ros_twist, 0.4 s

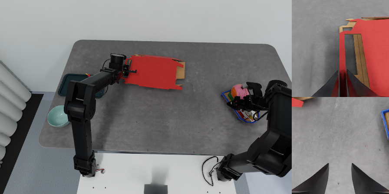R 281 -347 152, 43 43 -79, 20 -90 -38, 29. L 546 188 89, 76 -9 -64, -12 -99 -1, 9. Camera -137 34 872, 53 2 -85, 3 -100 -1

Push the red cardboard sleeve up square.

right_twist: {linear: {x: 0.047, y: 0.101, z: 0.000}, angular: {x: 0.27, y: 0.23, z: -0.14}}
right_gripper: {position: 0.028}
left_twist: {linear: {x: -0.033, y: 0.041, z: 0.013}, angular: {x: 0.01, y: -0.01, z: -0.27}}
left_gripper: {position: 0.000}
